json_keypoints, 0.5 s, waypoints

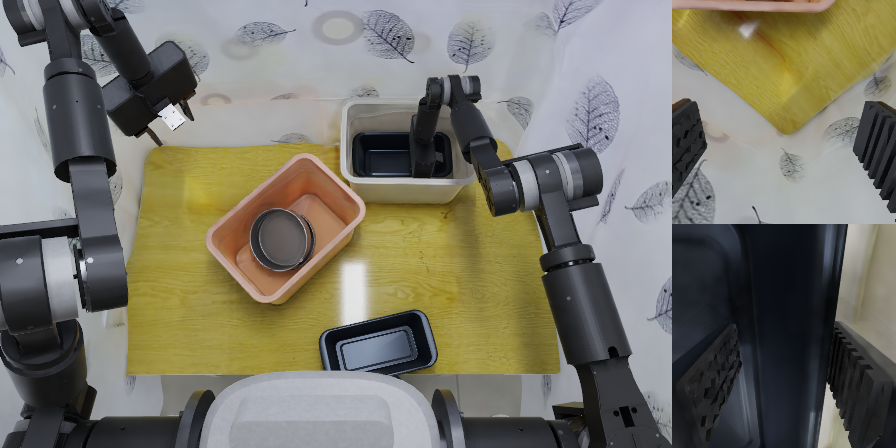R 616 -219 48, -20 0 -98, -98 0 20, 39. L 524 267 443, -1 0 -100, -70 72 1, 65. Camera 73 -32 1182, 34 1 -94, 0 -100 -2
{"right": {"points": [640.4, -219.0, 165.1, 645.1, -219.5, 41.6, 587.4, -219.2, 53.5]}, "left": {"points": [525.0, 267.2, 562.7, 494.7, 297.8, 442.9, 553.9, 237.1, 442.5]}}

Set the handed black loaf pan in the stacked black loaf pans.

{"right": {"points": [639.1, -218.8, 164.9, 623.7, -219.4, 45.5, 604.2, -219.1, 49.7]}, "left": {"points": [521.4, 209.8, 557.1, 527.5, 228.3, 434.9, 538.9, 169.0, 441.6]}}
